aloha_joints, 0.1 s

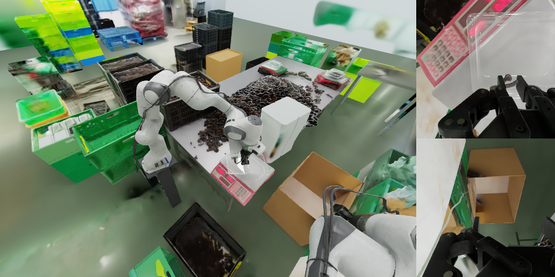R joints 3 -63 9 -160 5 125 7, 345 -440 399, 48 2 -88, 0 100 2, 87. L joints -46 13 -7 -116 1 129 -18, 361 44 190, 0 0 -100, 60 80 0, 23. Camera -131 -254 994, 40 54 -74, 80 -60 0
[-0.800, 0.227, -0.119, -2.019, 0.025, 2.252, -0.308, 0.27, 0.059, -1.106, 0.152, -2.792, 0.081, 2.190, 0.118, 0.99]

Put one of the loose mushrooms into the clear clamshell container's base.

[-0.796, 0.271, -0.117, -2.045, 0.026, 2.330, -0.309, 0.27, 0.059, -1.106, 0.152, -2.792, 0.081, 2.190, 0.118, 1.00]
